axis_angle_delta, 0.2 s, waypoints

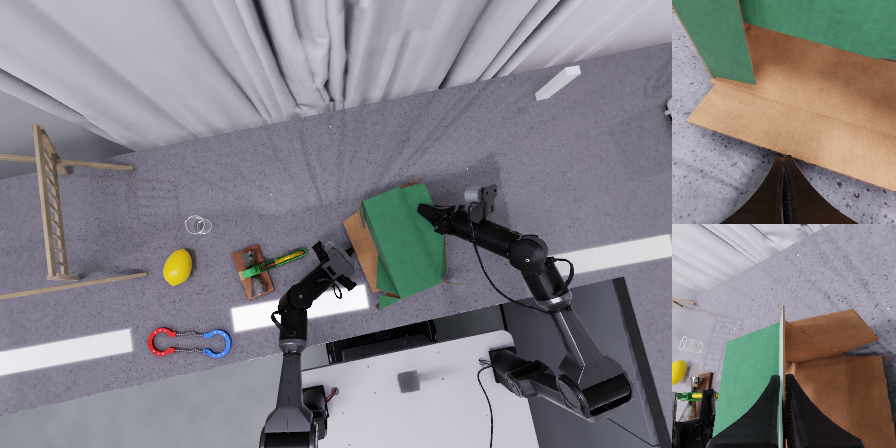R 477 -84 168, 57 64 -52, 14 -70 -70, 3. L 413 98 35, 36 -64 -68, -88 -48 -1, 0. Camera 430 129 867, 8 -1 -100, -20 -98 0

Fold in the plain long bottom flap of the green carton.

right position: 0.0 -0.1 -1.2; rotation: -0.90 0.41 0.13 1.5; gripper: 0.0
left position: -0.1 0.6 -1.8; rotation: 0.45 0.89 0.07 1.9
